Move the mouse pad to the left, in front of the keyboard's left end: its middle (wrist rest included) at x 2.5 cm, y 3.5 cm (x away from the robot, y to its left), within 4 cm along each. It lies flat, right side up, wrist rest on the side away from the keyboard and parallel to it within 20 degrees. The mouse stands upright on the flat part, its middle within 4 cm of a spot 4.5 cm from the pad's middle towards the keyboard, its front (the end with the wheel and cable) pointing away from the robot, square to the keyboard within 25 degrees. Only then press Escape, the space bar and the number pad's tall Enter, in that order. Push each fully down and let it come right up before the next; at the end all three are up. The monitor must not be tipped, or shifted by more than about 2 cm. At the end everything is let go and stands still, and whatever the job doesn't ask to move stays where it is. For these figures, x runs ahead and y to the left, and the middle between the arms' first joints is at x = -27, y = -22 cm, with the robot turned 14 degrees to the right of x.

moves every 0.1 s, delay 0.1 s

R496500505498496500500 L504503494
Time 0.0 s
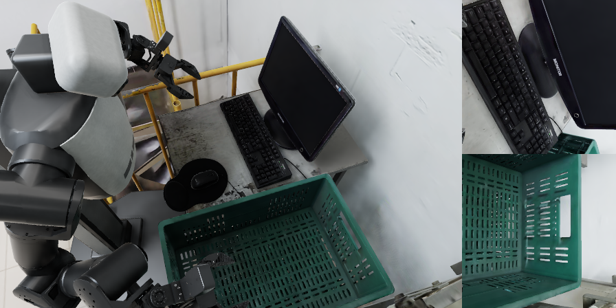C556 R507700290576559529535501406092e388690290 L469699453580558485480501402092e339661435

R492500511497492501500 L508505488
R485502518495487501500 L513507478e503498518
R482501523494484501500 L516510473e505497523
R479503524494483502500e483483471 L514513468
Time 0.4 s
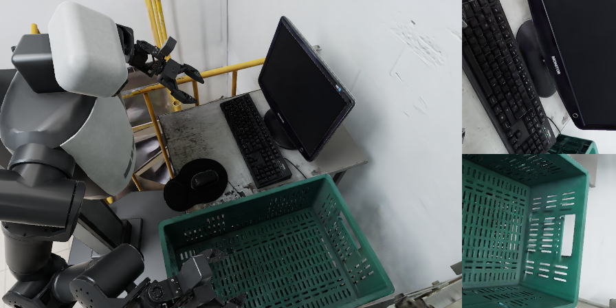C556 R502700296569561538551496414092e385687285 L474702447580558486482502402092e341662439

R481502524493482502500e486482469 L514513468
R480504520492483502500 L514511467e511507516
R480503523493483501500 L512512467e512506518
R480503524494483502500 L508512472499499505500
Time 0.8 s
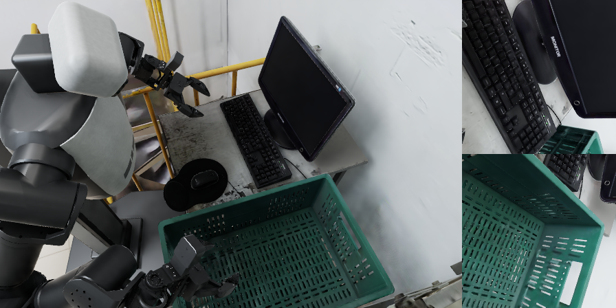C556 R496700305559566546569489428092e381681275 L478707437580558486482502402092e345665443

R480503524493483502500 L506510477498496508500
R481503524493483501500 L510501478498495506500
R480503524494482502500 L509503479498495507500e545543483
R480503523493483502500 L510502478498495507500e552542474
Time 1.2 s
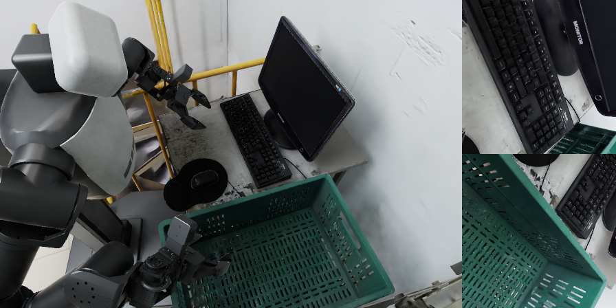C556 R487702315543573554586485452092e382675265 L479713426572569490489497401092e359679441

R481503524493483501500 L510503482499494507500
R480503526494482501500 L509503480498494507500
R481503524494482501500 L506507484499494509500
R481503524493482501500 L503511484499493511500e537510512
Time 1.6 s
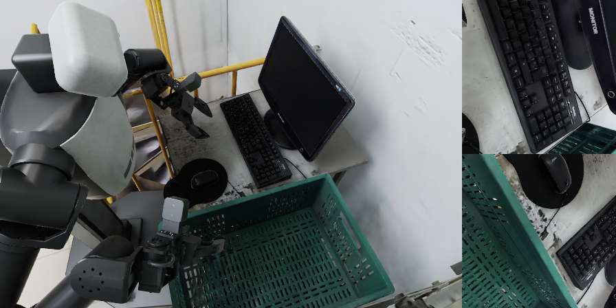C556 R479703325528579555595482476092e389670255 L481715419565576494497495400092e376689437

R482503524493482501500 L502512479499493512500e533505518
R481503524494482501500 L499515477499494513500e530501525
R482504524493483501500 L498515476499495512500
R482505524493483501500 L497513478499496510500
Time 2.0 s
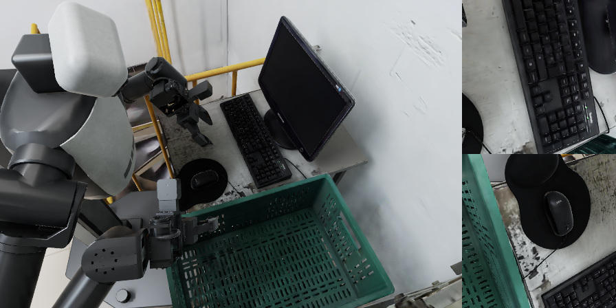C556 R471705334514585552599483502092e403665248 L483719411553585499511492401092e390687449

R482505525494481501500e545499498 L494513481501498510500e557453586
R483506524494482501500e544504506 L493513482501497510500e571448569
R484508524493482501500 L493513485502497510500e573451545
R485510523493482501500 L493514486502497510500
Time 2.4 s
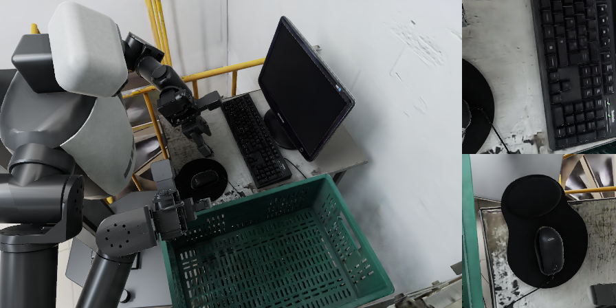C556 R464707343499589545595486529092e421665249 L481723403540592500519491402092e411672473

R486511524494482501500 L495512486501496510500
R486514523494482501500 L495511485501496510500
R487516521493482501500 L496510485501496508500
R488519519493483501500 L495509483500495508500
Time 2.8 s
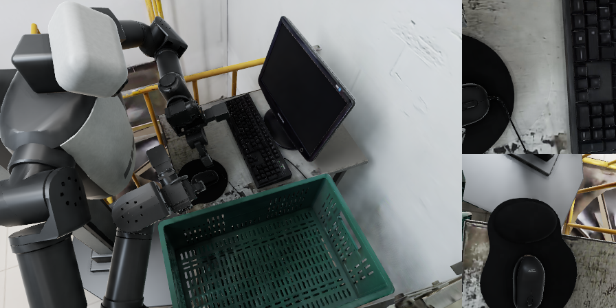C556 R458713352488593534584492553092e436669256 L478728396527596502527494404092e432662475

R490521518494483501500e533500521 L493509483500495509500
R490523515493483501500e533496519 L494509483500495509500
R493523512493483500500 L495509484500495508500
R495514508496490501500 L498505490500497505500
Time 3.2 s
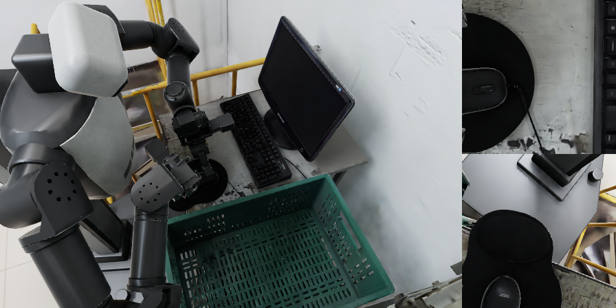C556 R454722359480596521568498573092e447670264 L475732389513599503536498407092e442660470

R498513504498497501500 L499503494500499503500
R497515505e509494502 L498503495500498503500e512490496
R496516504e510493501 L498502495499498503500e515487496
R498512501 L500501497
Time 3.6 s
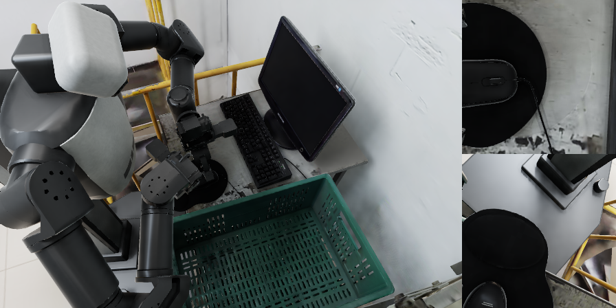C556 R453728361479596520566500575092e450670268 L474733386508600502538499408092e447659467

R498511501 L500502498501499501500
R498509503 L499502497e511490496
R497507502 L499501497500499501500e513486497
R497506502e506496501 L500500499
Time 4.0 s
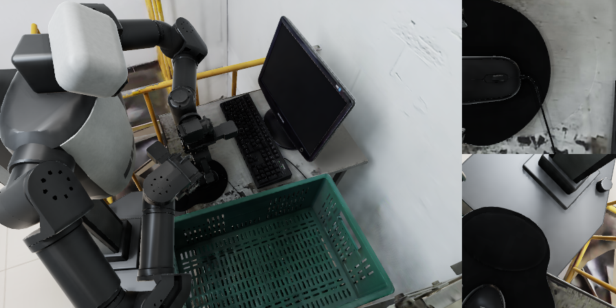C556 R453731361479596519566500575092e451670268 L474734386506600502540500408092e451656466

R498506502e507495501 L499500498500500501500
R500505500 L499500497e510489497
R499505501 L501500498500499501500e512485497
R498503501 L501500500
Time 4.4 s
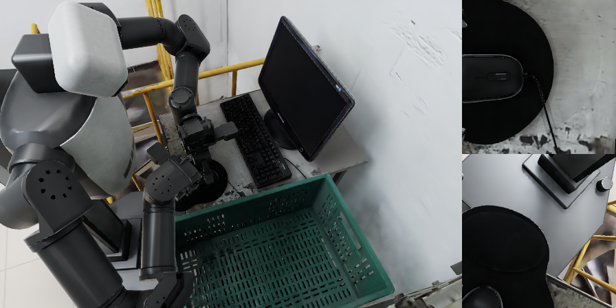C556 R452733362479596519566500575092e453669268 L473734385505600502541500409092e453652465

R498502501
Le503495500
Le503495500
hold
